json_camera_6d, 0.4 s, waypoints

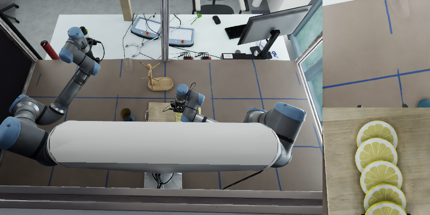R 143 11 1625, 2 43 90, -99 -11 7, 57. L -470 -281 1398, 1 42 91, 98 16 -8, 60. Camera 1516, -2 -42 -91
{"right": {"position": [0.143, 0.011, 1.625], "rotation": [-0.127, 0.898, -0.421, -0.992, -0.108, 0.068], "gripper": 0.057}, "left": {"position": [-0.470, -0.281, 1.398], "rotation": [0.180, -0.894, 0.411, 0.984, 0.160, -0.083], "gripper": 0.060}}

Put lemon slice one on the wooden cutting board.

{"right": {"position": [0.023, 0.039, 1.590], "rotation": [-0.126, 0.898, -0.421, -0.992, -0.108, 0.066], "gripper": 0.017}, "left": {"position": [-0.470, -0.281, 1.398], "rotation": [0.180, -0.893, 0.411, 0.984, 0.160, -0.083], "gripper": 0.060}}
